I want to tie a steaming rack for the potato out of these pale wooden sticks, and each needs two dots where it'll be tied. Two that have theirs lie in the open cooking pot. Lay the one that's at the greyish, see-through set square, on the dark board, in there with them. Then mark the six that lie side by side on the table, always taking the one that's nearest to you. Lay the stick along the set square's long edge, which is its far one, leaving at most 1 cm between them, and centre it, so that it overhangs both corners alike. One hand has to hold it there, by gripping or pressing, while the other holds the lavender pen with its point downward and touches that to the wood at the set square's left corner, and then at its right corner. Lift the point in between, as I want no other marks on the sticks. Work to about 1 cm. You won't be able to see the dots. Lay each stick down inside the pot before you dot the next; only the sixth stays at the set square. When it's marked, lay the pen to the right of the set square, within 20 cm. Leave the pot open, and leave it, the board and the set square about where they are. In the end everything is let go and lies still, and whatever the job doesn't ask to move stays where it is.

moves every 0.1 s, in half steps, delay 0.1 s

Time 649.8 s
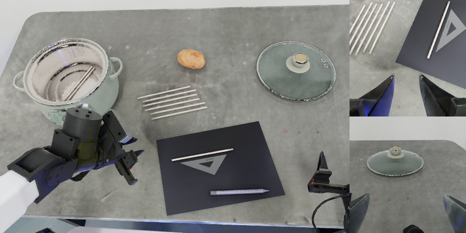C560 R582648309513524596599501487089 L472653319549578539549512414030

L554516498481534517500
L536512495487522511500
L530508496489520509500
L532508496489520509500
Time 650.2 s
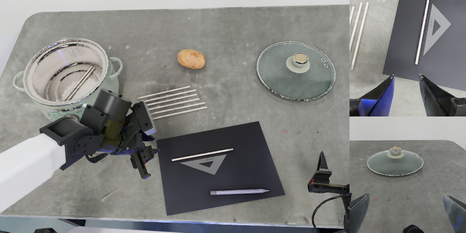C560 R582648309513524596599501487089 L480655320546585524534508406030

L534510496489520509500
L526510494491518509500
L522508494490514507500
L518506495492512505500
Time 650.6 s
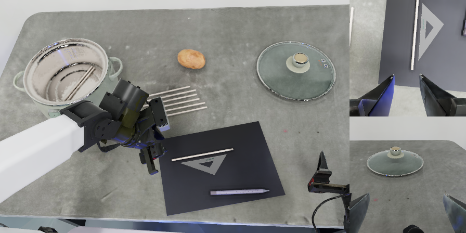C560 R582648309513524596599501487089 L485656321543589515524505403030

L518508495492512505500
L518508495492512505500
L518506493492512505500
L514506493492510503500
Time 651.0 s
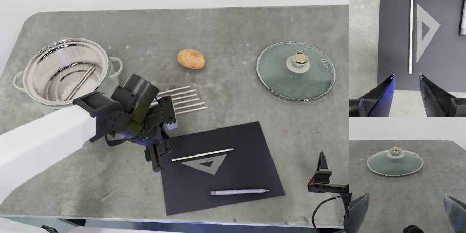C560 R582648309513524596599501487089 L488657321541591510518502402030

L508504493494506500500
L506504494
L504502494
L504502494
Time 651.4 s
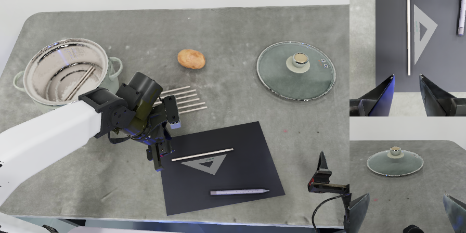C560 R582648309513524596599501487089 L488657321541591508517501401030

L504504494
L504502494
L504502496
hold
hold
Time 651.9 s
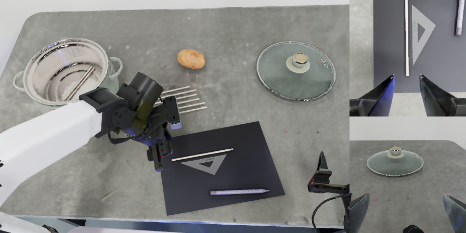C560 R582648309513524596599501487089 L489657320541591507516500401030

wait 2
L502524500
L504546500
L506562502
L508556505
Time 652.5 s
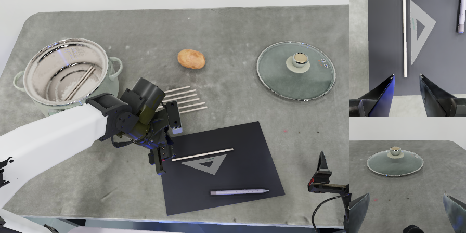C560 R582648309513524596599501487089 L489666319540591505515499401030

L508548505
L506534506
L504528504
L502526504
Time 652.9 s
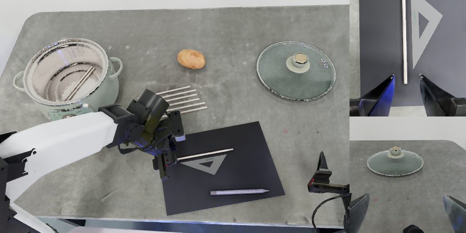C560 R582648309513524596599501487089 L490672320541591506515499401030

L500524502
L500520502
L500514502
L500514502
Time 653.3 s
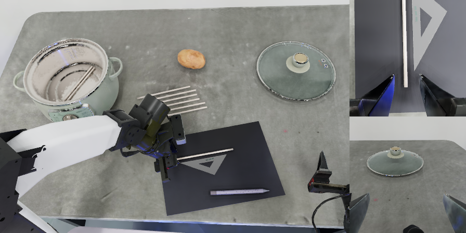C560 R582648309513524596599501487089 L491676320541591506515500401030

L498516502
L498518502
L498514502
L498508502
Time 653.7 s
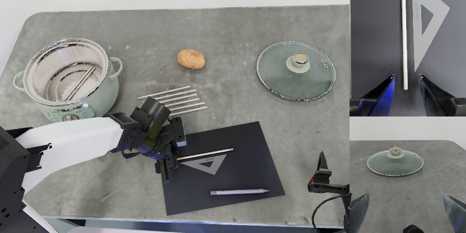C560 R582648309513524596599501487089 L491679320541591506515500401030

L498502502
hold
L498502502
hold
hold
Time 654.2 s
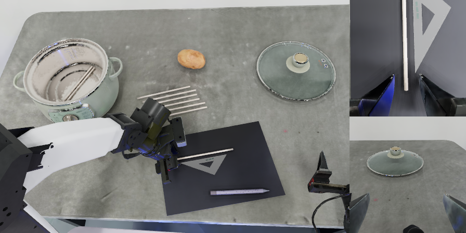C560 R582648309513524596599501487089 L491679320542591506515500401030

hold
L496502500
L494502500
L496502500
L498502500
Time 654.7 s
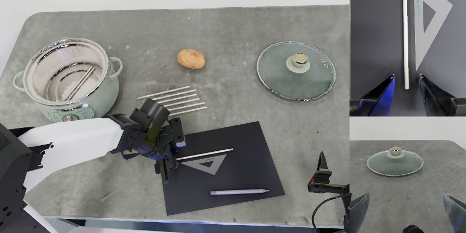C560 R582648309513524596599501487089 L490679320541591506515500401030

L498504500
L498506498
L498508498
L500500500
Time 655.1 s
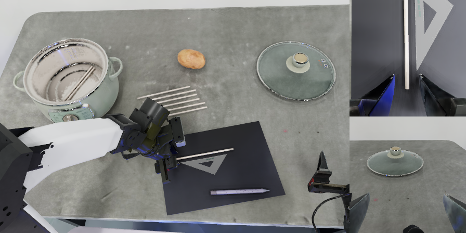C560 R582648309513524596599501487089 L490679320542590507516500401030

L500500500500500500500
hold
hold
R492502499494506502460 L500500500500500500470
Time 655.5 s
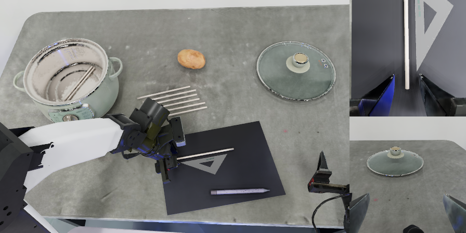C560 R582648309513524596599501487089 L490679320542590507516500401030

R484502497488510505460 L500500500500500500470
R479502493480522507460 L498490498500500500485
R473504492477530510475 L498482498
R473504490475536512488 L486460501500496500500
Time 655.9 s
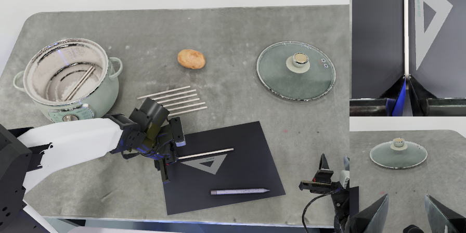C560 R575649308517537591598502481034 L490678320542591507516500401004

R475504490475538514500 L472446502500494500500
R477504492477534514500 L460440507500492500497
R481506489481530511500 L454442507498490502497
R481506489483528509500 L454442507498492500497
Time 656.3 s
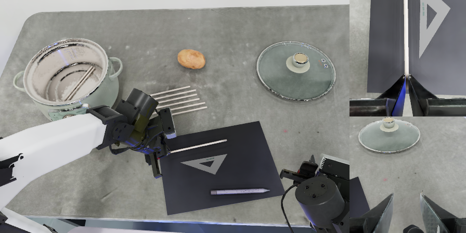C560 R569650307530554579593503463031 L483667322541591510522501402004

R481506489482526507500 L451444510498488500497
R479506491482524507500 L449446512496482500497
R477506492482522507500 L451448514496478500497
R475508490480522507500 L451450516498478500497
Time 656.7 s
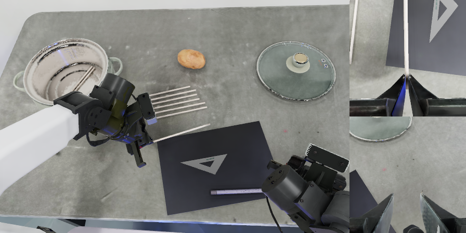C560 R563650306537564567586503449031 L473657325539591514533500406004

R475508488478522508500 L449450518498478500497
R475508488478522508500 L445450520498480502497
R473508486484524507500 L441454520498480502497
R471510486486526507500 L439460522498480500497
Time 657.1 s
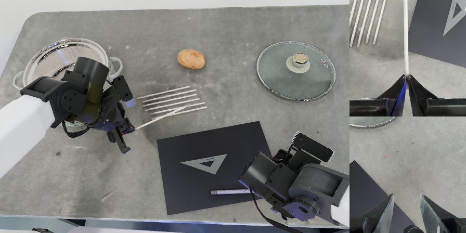C560 R557651306541574553578501438031 L463648330536591519547500412004

R471510486488526507500 L440462524498482500497
R467508486490528507500 L442468526498480500497
R465510486492530507500 L442474528498478500497
R469508486492528507500 L450478524498480500497
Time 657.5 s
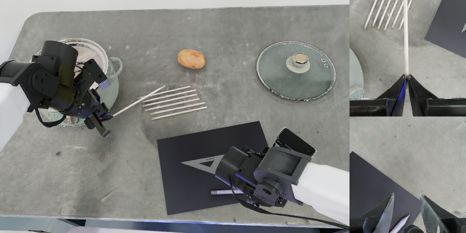C560 R549653304544580541567502426031 L450642336532592524560500420004

R471508486492528507500 L446482528498478500497
R467510486492530505500 L440484530498474500497
R469510486492528505500 L444486530498474500497
R473510486492526505500 L444490532498474500497
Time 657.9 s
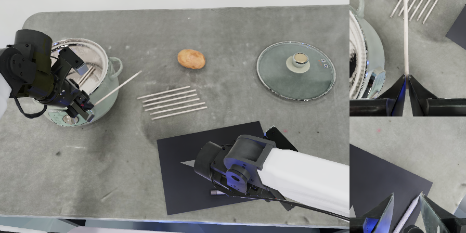C560 R541655303544584530552503415031 L439639341527592528572500431004

R473508486490528505500 L438492535498474500497
R473510486490528503500 L436494535500474502497
R475510486490528503500 L438494537500474502497
R477510484490528503500 L437494539500474500497
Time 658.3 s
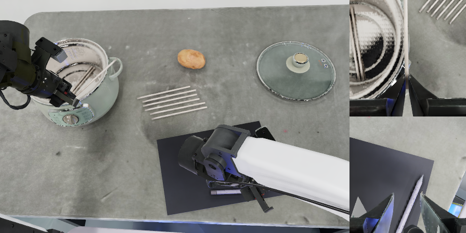C560 R534657302543588519537502407031 L427639348521593531583500444004

R479510485490526505500 L436494537500474500497
R473516484492526501500 L446494530498478500497
R467520484494526496500 L460494525498482500497
R469522484496522494500 L469496518498486500497
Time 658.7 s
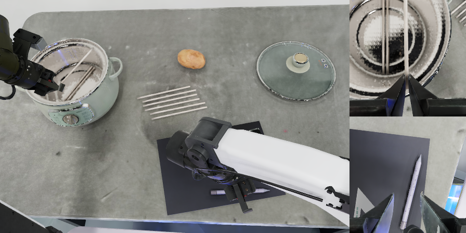C560 R526660301541591509521500402031 L416638355516593533590500457004

R479516485498520494500 L475496514500488500497
R489510489497514492500 L481498509500492500497
R495510488495512492500 L490496507
R497512488495512492500 L498496504
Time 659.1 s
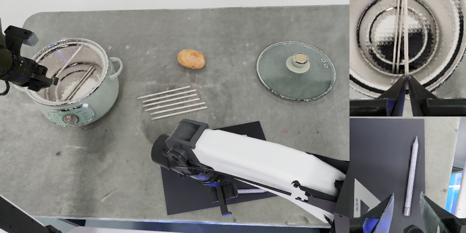C560 R521662300541591505512500401031 L412638357514593534592500462004

R497512488495510492500
R497510490495510492500
R499510490495510492500
R499510490497510492500
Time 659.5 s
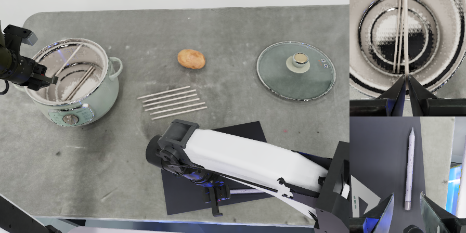C560 R519664300541591502505500400031 L412638357514593534593500462004

R501508490497508492500
R507506489495504492500
R511502491495502492500
R512502493495500492500
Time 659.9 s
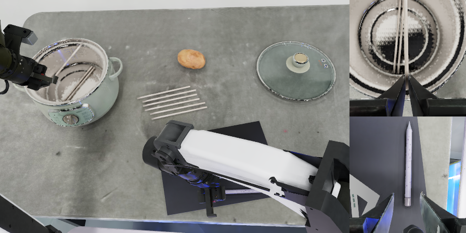C560 R517665299541591501502500400031 L412637357514593534593500462004

R514502493495500492500
R512502493495500492500
R510502493498500494500
R506500496
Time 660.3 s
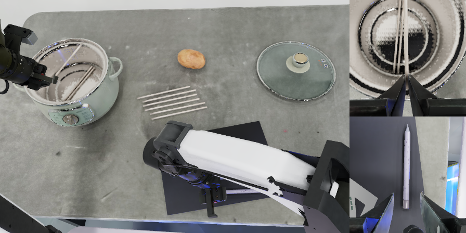C560 R518665298544590500502499400031 L412637357514593534593500462004

hold
hold
hold
hold
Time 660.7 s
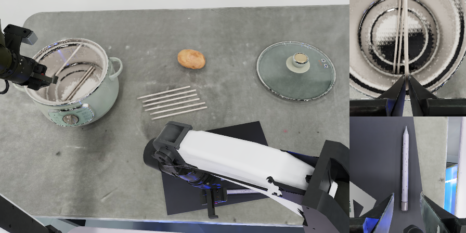C560 R519665298544590500502498400031 L412637357514593534593500462004

R506508502499500492500 L496512502494498502497
R512516503501500484500 L492524507488498505497
R516526503502500472500 L490542507479498510497
R518528503502500468500 L487552509473496510497
R520530503502500468500 L490562505473496510497
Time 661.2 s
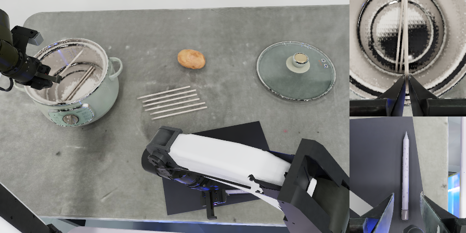C560 R521670298558582499502498400031 L411644359509597523593500463004

R518524505502500472500 L492562501475498510497
R512520503502498478500 L496550498480498507497
R508514501503498484500 L496540498484498507497
R506510502501500488500 L496532498488500505497
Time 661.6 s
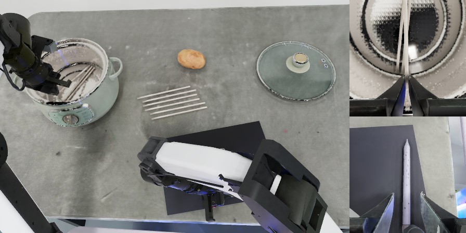C560 R523675299569572501502498400031 L409655360504599509594500465004

R506508502501500490500 L498528498490500505497
R504506502499500492500 L500528496490500503497
R504504500500500494500 L500524496490500503497
R504502500 L500520494492500503497
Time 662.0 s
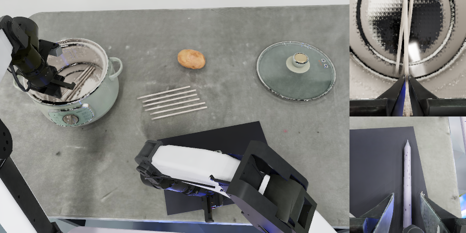C560 R524676299572569500502499400031 L409659360502600505593500464004

R502506500500500494500 L500512494494500502497
R502512500499500492500 L500508494
R502512500 L500508494
R502508500 L500508494
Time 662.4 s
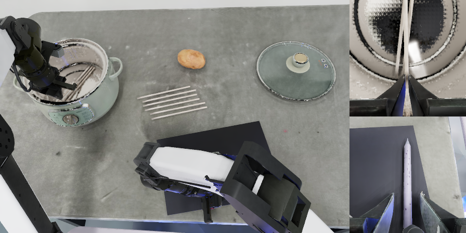C560 R524678299574567500502498400031 L409659360501600504593500464004

R502504500 L500506494
L500506494
L500506494
L500506496
L500504496
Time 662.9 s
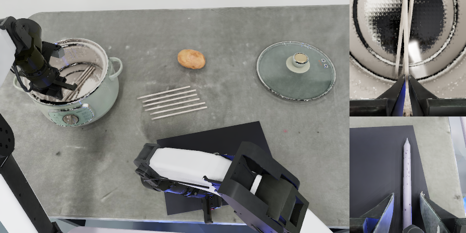C560 R524678299575567500502498400031 L409660360501600503593500464004

hold
hold
hold
hold
R500502500500500500469 L500498500500500500514
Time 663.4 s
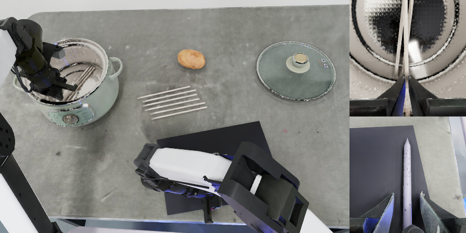C560 R524678299575566500502498400031 L409660360501600503593500464004

R500502500500500500469 L500498500500500500512
R498502500500500502484 L500498502502500500508
R498502500500500502492 L500498506
R498502500500500502492 L500496506
